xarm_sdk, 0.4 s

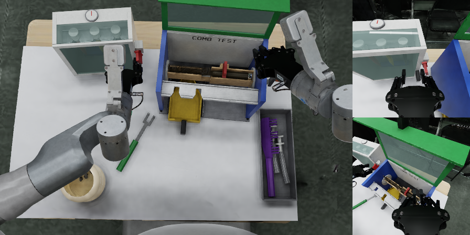R 482 -140 303, 68 42 -60, 49 -87 -4, 9. L 504 169 174, 84 1 -54, 1 -100 0, 37. Camera 176 40 1036, 22 0 -98, 1 -100 0
right.set_servo_cartesian([482.5, -140.2, 302.9, -175.9, -52.8, 26.4])
right.set_gripper_position(108)
left.set_servo_cartesian([503.8, 168.7, 174.4, 179.9, -57.2, 0.7])
left.set_gripper_position(450)

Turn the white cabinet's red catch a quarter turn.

right.set_servo_cartesian([488.6, -175.5, 354.8, -177.4, -56.4, 38.3])
right.set_gripper_position(48)
left.set_servo_cartesian([503.0, 168.0, 174.7, 179.8, -57.2, 0.7])
left.set_gripper_position(457)
